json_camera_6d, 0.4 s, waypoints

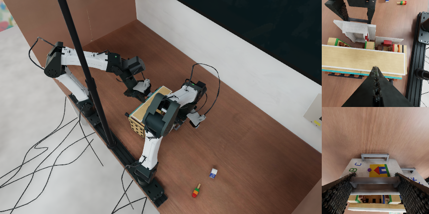R 103 50 1171, -18 44 88, -63 63 -45, 85. L -89 -33 1134, 47 74 48, -55 67 -49, 0. Camera 1070, 0 -59 -81
{"right": {"position": [0.103, 0.050, 1.171], "rotation": [0.753, 0.637, -0.165, -0.633, 0.632, -0.447], "gripper": 0.085}, "left": {"position": [-0.089, -0.033, 1.134], "rotation": [0.690, 0.040, -0.723, -0.555, 0.671, -0.492], "gripper": 0.000}}

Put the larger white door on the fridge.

{"right": {"position": [0.099, 0.045, 1.169], "rotation": [0.752, 0.643, -0.146, -0.630, 0.634, -0.449], "gripper": 0.044}, "left": {"position": [-0.089, -0.034, 1.132], "rotation": [0.690, 0.031, -0.723, -0.546, 0.678, -0.492], "gripper": 0.000}}
